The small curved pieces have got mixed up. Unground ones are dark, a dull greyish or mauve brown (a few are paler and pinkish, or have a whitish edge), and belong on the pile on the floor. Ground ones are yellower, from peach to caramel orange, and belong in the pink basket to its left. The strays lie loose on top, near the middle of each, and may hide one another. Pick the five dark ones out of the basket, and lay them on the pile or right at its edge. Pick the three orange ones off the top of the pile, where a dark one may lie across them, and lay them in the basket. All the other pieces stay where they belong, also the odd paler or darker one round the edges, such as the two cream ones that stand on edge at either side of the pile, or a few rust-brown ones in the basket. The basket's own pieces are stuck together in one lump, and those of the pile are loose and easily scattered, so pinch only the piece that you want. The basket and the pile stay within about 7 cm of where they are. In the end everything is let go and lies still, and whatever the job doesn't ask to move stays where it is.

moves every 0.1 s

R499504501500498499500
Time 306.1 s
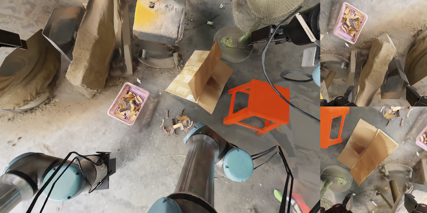C573 R583589332494588547400498491088 L403585317497587550400501492087

R497516504498494498500
R493534509497486495500
R486557513494477493500
R477580516492467490500
R467602514490458487500
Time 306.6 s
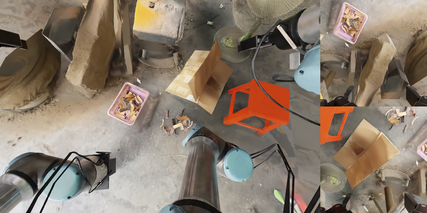C573 R580601335492590542403503474088 L403585317497587550400501492087

R455622509489450485500
R462599504491459487500
R453609494491454486500
R445617482491450486500
R455594482493459489500
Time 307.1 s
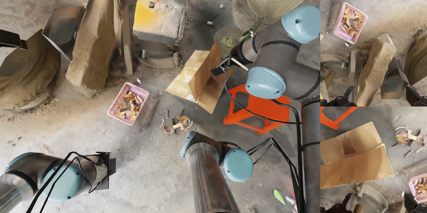C573 R567634336488595528428511432088 L403585317497587550400501492087

R448605469492453488500
R444611455491448487500
R455589460493458489500
R452595446492453488500
R454594434492451488500
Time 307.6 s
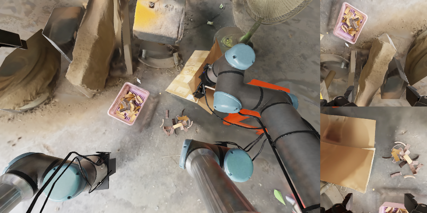C573 R552664324490598514469511406088 L403585317497587550400501492087

R456595422491448488500
R467573435493459490500
R474566432493460491500
R480556435494464492500
R485548440495467493500
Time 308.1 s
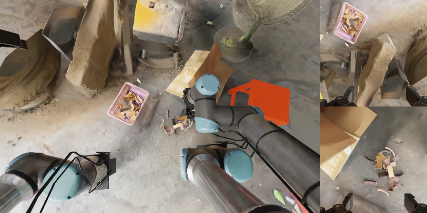C573 R542686306496600504511505401088 L403585317497587550400501492087

R490537451496474495500
R494524466497482496500
R497514479498489498500
R499507489499494499500
R499503495499497499500
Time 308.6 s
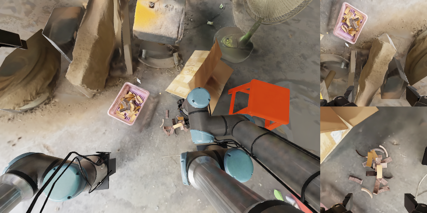C573 R540694294499600500532500405088 L403585317497587550400501492087

R500502498
hold
hold
hold
hold
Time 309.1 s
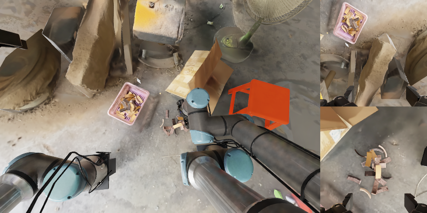C573 R540695294500600499534499406088 L403585317497587550400501492087

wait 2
R500501501
R499505502
R499511505501500499500
R498519508
R497528509501500497500
R496537510501500496500
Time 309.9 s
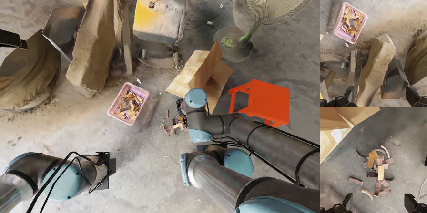C573 R539699296501600501534500406088 L403585317497587550400501492087

R496545509501500495500
R495552507501500495500
R495557504501500495500
R496561499501500494500
R497562494502500494500
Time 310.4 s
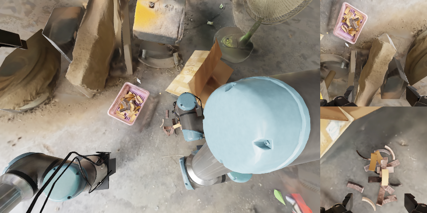C573 R538712298506600502534499406088 L403585317497587550400501492087

R498562488502500494500
R499560484502500495500
R501555480502500495500
R502549479502500496500
R503542479502500496500
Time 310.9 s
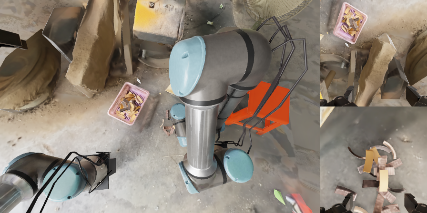C573 R538730295512599504534500406088 L403585317497587550400501492087

R503534481502500497500
R503524485
R502515490
R501509494
R501504496
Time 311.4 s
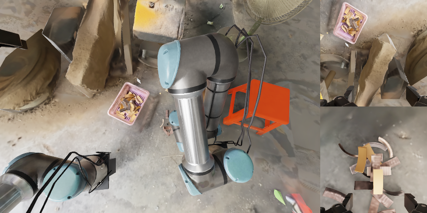C573 R538739290514599505534500406088 L403585317497587550400501492087

R500502497
hold
hold
hold
hold
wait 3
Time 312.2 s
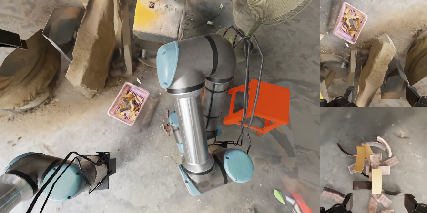C573 R538739289514599505534500406088 L403585317497587550400501492087

R501505501500500500460
R502509502500500500460
R502512502500500500460
R502514502
R502515502500500500460
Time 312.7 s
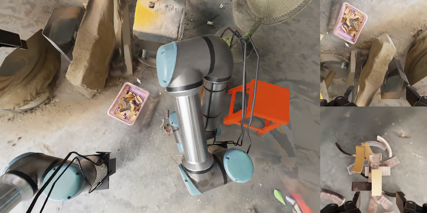C573 R539742289514599505534500406057 L403585317497587550400501492087

R502514502500500500466
R502513502500500500482
R502512502500500500482
R502511502500500500486
R501511502500500500495
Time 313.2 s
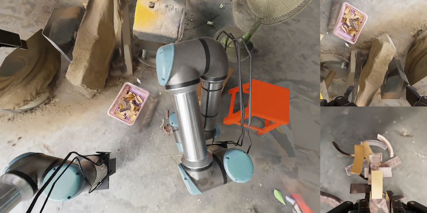C573 R539745290514599505534500406030 L403585317497587550400501492087

R501510502
R501509501
R501508501
R501507501
R501506501
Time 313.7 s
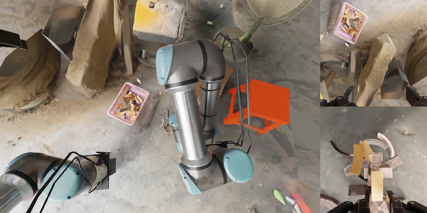C573 R540748290514599505534500406031 L403585317497587550400501492087

R501505501
R501505501
R501505501
R501505502
R500505502
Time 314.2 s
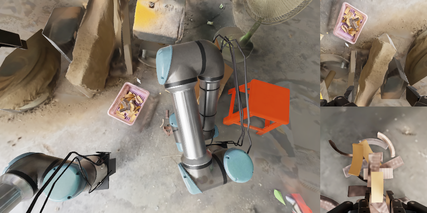C573 R540749290514599505534500406031 L403585317497587550400501492087

R500505502
R500505501
R500505501
R501505501
R501504501
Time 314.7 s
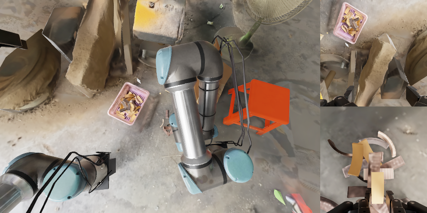C573 R540751290514599505534500406031 L403585317497587550400501492087

R501504501
R501504501
R500503501
R500502501
hold
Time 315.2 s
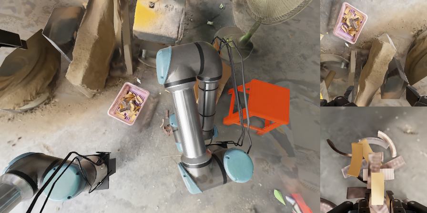C573 R540751290514599505534500406031 L403585317497587550400501492087

hold
hold
R500500501501499500470
R500500501500499500470
R500500501500500500470
hold
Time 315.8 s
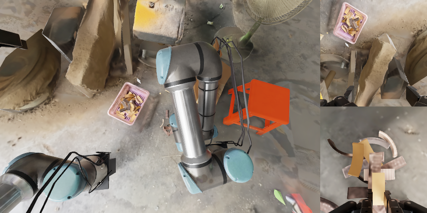C573 R540751290514599505534500406022 L403585317497587550400501492087

R500494500500500500478
R499487499500500500479
R499487500500500500479
R499483499
R498481499
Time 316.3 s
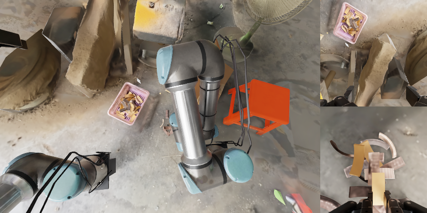C573 R540749290514599505534500406022 L403585317497587550400501492087

R499484499
R498482499
R498481500
R498484500
R497482501
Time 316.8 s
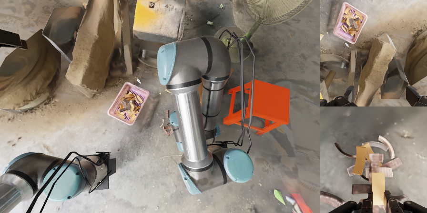C573 R540744290514599505534500406022 L403585317497587550400501492087

R497481501
R497484501
R496482502
R496481502
R496484502
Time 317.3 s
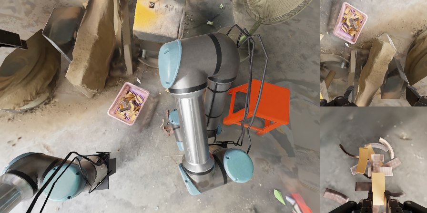C573 R539739291514599505534500406022 L403585317497587550400501492087

R497488501
R498492500
R499496500
R500498499
hold
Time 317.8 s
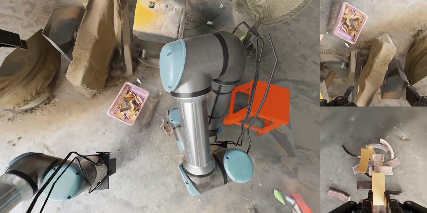C573 R538736291514599505534500406022 L403585317497587550400501492087

hold
hold
hold
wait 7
R497501503
R488503510500502501490
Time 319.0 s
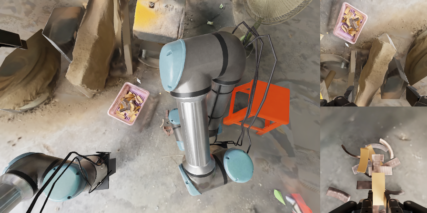C573 R538736291514599505534500406022 L403585317497587550400501492087

R476506520500504503490
R459507532501506505490
R443505543500508507490
R428500550500510508490
R416492553499511509490
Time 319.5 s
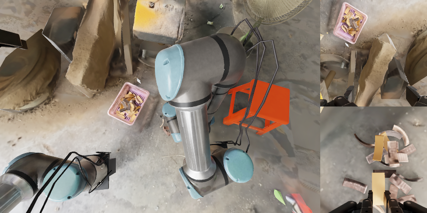C573 R525738301510599504528501404022 L403585317497587550400501492087

R409483552498512509490
R406473548497512508490
R411467541497511507490
R422465532497510506490
R440470522498507505490
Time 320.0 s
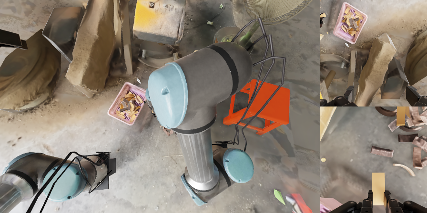C573 R500732315502600501516500401022 L403585317497587550400501492087

R460478513499505503490
R476486507499503502490
R487492503
R493495501
R496497501
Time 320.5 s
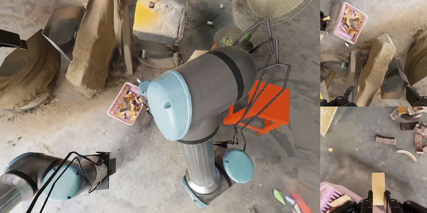C573 R492728317500600500513500401022 L403585317497587550400501492087

R497498500
R498499500
hold
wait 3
R495501506501501501490
R479505520501503503490
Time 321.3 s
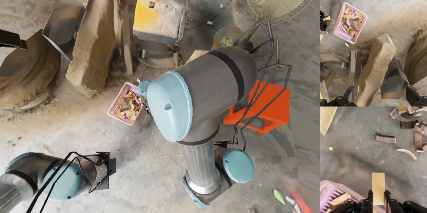C573 R491727317500600500513500401022 L403585317497587550400501492087

R457510541501506506490
R433516560501509509490
R414520576501512512490
R402522583501514514490
R423518565500511511490
